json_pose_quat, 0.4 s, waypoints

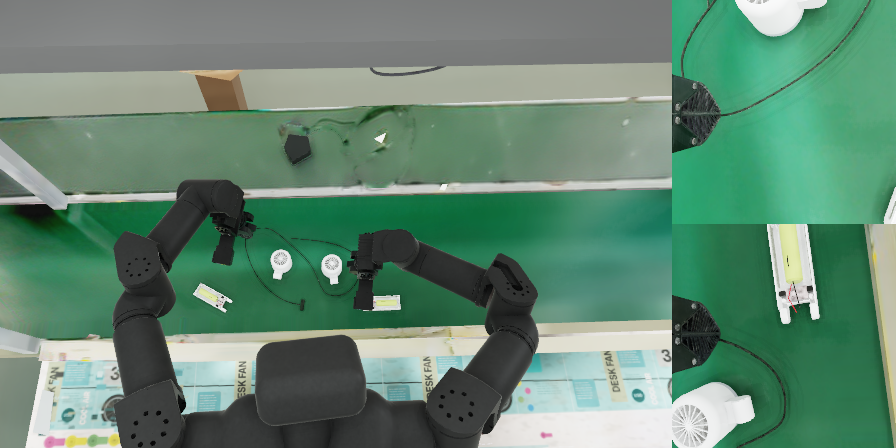R 417 -131 37, 13 -1 -99, 13 99 0, 1. L 541 194 37, 13 -3 -99, 22 98 0, 1. Camera 25 -32 1353, 38 -3 -92, -3 -100 1
{"right": {"position": [0.417, -0.131, 0.037], "rotation": [0.065, 0.064, 0.996, -0.003], "gripper": 0.001}, "left": {"position": [0.541, 0.194, 0.037], "rotation": [0.065, 0.110, 0.992, -0.007], "gripper": 0.001}}

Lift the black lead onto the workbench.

{"right": {"position": [0.422, -0.131, 0.072], "rotation": [0.067, 0.065, 0.996, -0.004], "gripper": 0.000}, "left": {"position": [0.531, 0.194, 0.067], "rotation": [0.064, 0.111, 0.992, -0.007], "gripper": 0.000}}
